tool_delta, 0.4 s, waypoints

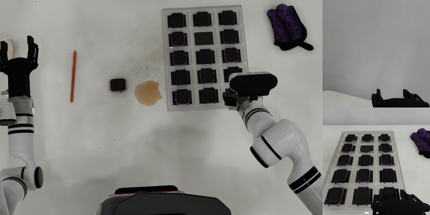R 203 1002 277, -2 85 53, 100 0 5, 45. L -348 892 368, -13 1 99, 97 -19 13, 62. Camera 1033, 0 97 23, 100 0 0

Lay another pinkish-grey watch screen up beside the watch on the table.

R494499509500499500480
